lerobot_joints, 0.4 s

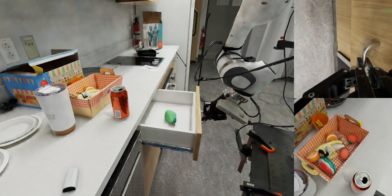R joints 0 23 -22 -146 135 153 -75, 406 -176 84, 54 1 -84, 82 24 52, 8. Camera 301 501 547, 49 -73 -47, -84 -54 -3
{"j1.pos": 0.4, "j2.pos": 22.7, "j3.pos": -22.5, "j4.pos": -146.4, "j5.pos": 135.0, "j6.pos": 153.4, "j7.pos": -74.5, "grip.pos": 9}

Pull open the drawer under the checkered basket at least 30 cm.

{"j1.pos": -2.5, "j2.pos": 18.3, "j3.pos": -27.7, "j4.pos": -154.9, "j5.pos": 131.9, "j6.pos": 150.7, "j7.pos": -81.1, "grip.pos": 0}
